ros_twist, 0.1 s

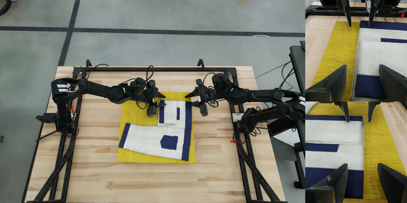R 117 -162 120, -3 90 -43, 100 2 -2, 36. L 113 -39 125, 3 -89 -45, -100 -4 1, 37. Camera -306 15 1041, 41 0 -91, 0 -100 0

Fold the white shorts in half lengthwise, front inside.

right_twist: {linear: {x: 0.004, y: 0.005, z: -0.005}, angular: {x: 0.02, y: -0.02, z: 0.00}}
right_gripper: {position: 0.036}
left_twist: {linear: {x: 0.009, y: -0.004, z: 0.020}, angular: {x: -0.15, y: -0.02, z: -0.02}}
left_gripper: {position: 0.037}
